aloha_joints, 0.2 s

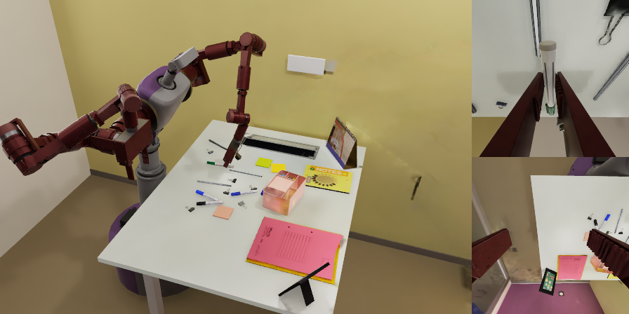R joints 118 25 -43 -113 137 116 -135, 182 -473 417, 0 1 -100, -1 100 1, 92. L joints 132 -92 -121 -101 -144 36 -57, 270 141 48, -34 -4 -94, 9 -100 1, 12. Camera 918 -1470 1279, -29 77 -56, 94 35 0
[2.302, -1.609, -2.108, -1.770, -2.511, 0.633, -0.986, 0.14, 2.064, 0.445, -0.744, -1.967, 2.391, 2.024, -2.349, 1.00]

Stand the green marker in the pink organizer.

[2.301, -1.609, -2.108, -1.771, -2.511, 0.633, -0.986, 0.00, 2.064, 0.445, -0.744, -1.967, 2.391, 2.024, -2.349, 1.00]
